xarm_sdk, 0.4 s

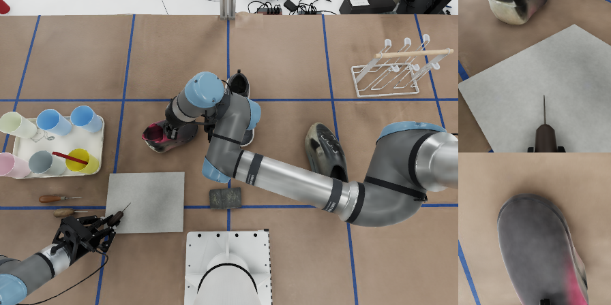R 457 193 107, 8 48 -87, -100 5 -6, 0. L 160 371 24, 49 -38 -79, -61 -79 0, 27. Camera 150 0 859, 27 -1 -96, -1 -100 1
right.set_servo_cartesian([456.9, 193.5, 106.8, -175.9, 28.9, -90.8])
right.set_gripper_position(3)
left.set_servo_cartesian([160.4, 370.6, 23.6, 179.7, -38.1, -37.4])
left.set_gripper_position(266)

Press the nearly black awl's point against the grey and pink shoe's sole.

right.set_servo_cartesian([455.0, 192.5, 104.1, -176.1, 28.6, -90.9])
right.set_gripper_position(0)
left.set_servo_cartesian([166.0, 364.0, 52.4, 186.5, -33.5, -37.5])
left.set_gripper_position(1)
